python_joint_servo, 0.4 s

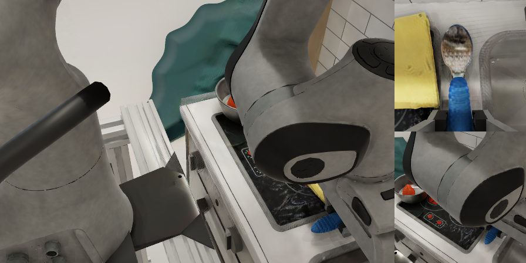R joints -20 32 2 -157 -7 196 35, 351 -92 33, 11 1 -99, -3 -100 -2, 22. Camera 49 -328 521, 24 68 -70, 94 -33 0
arm.servo_j([-0.343, 0.566, 0.030, -2.748, -0.123, 3.412, 0.618])
arm.gripper.move(0.022)

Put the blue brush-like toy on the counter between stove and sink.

arm.servo_j([-0.342, 0.576, 0.017, -2.746, -0.134, 3.413, 0.592])
arm.gripper.move(0.011)
